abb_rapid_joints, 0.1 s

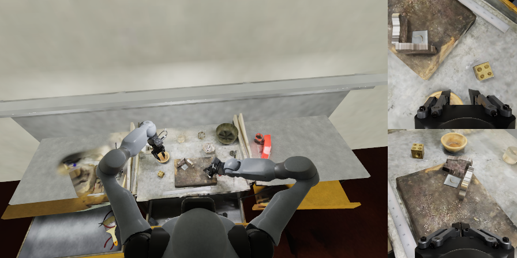R joints -134 -46 73 109 85 -15 -1, 487 -56 86, 36 51 -78, 88 -46 11, 3. L joints 138 60 -78 -57 -31 -31 69, 574 234 107, -15 -14 -98, -69 73 0, 34. Camera -89 4 1258, 63 0 -78, -3 -100 -2
T_ROB_R: MoveAbsJ [-134.0,-46.3,73.1,109.2,84.6,-15.3,-1.5], vmax, fine, tool0;
T_ROB_R: g_MoveTo 2.5;
T_ROB_L: MoveAbsJ [137.5,60.0,-78.1,-57.0,-30.6,-31.5,69.4], vmax, fine, tool0;
T_ROB_L: g_MoveTo 33.8;

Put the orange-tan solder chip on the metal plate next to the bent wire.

T_ROB_R: MoveAbsJ [-140.4,-48.4,81.3,114.0,100.3,-14.5,18.7], vmax, fine, tool0;
T_ROB_R: g_MoveTo 0.7;
T_ROB_L: g_MoveTo 34.4;
